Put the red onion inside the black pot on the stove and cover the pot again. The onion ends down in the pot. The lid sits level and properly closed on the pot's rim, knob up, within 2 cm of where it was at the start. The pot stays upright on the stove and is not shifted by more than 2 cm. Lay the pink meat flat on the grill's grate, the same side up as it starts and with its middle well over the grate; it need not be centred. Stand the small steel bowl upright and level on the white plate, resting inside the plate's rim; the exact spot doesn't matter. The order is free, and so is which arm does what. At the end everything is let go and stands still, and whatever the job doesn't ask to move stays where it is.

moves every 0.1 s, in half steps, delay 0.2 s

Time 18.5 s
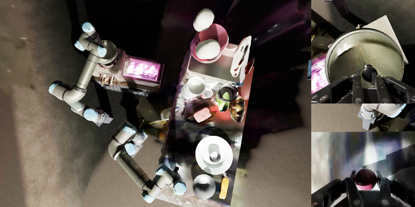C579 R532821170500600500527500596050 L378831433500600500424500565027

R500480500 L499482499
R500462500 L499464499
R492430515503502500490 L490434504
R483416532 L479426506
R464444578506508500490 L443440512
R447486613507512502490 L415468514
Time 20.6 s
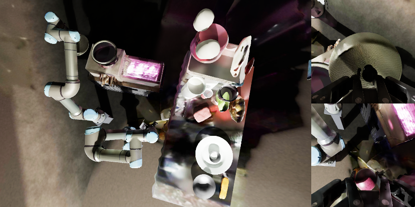C579 R485817264495598520560487579050 L322816442500600500424500565027

R426512635508514506490
R425512633508516506490
R424512635508516506490
R422512633507516507490
R419512633508514509490
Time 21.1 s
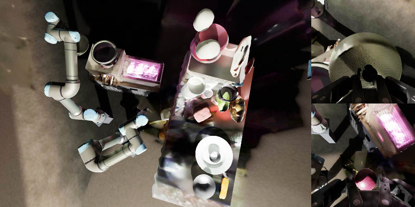C579 R470820291494596527568484571050 L322816442500600500424500565027

R418510632508514509490
R418508632510514507490
R417508630507514507490
R418506629507514507490
R415506629507514507490
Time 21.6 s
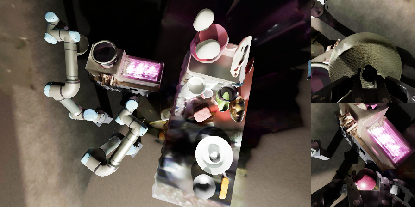C579 R452822322492594534577485562050 L322816442500600500424500565027

R417504628508514509490
R414504627508514509490
R415504626508514509490
R414504627507514507490
R415504629507514507490
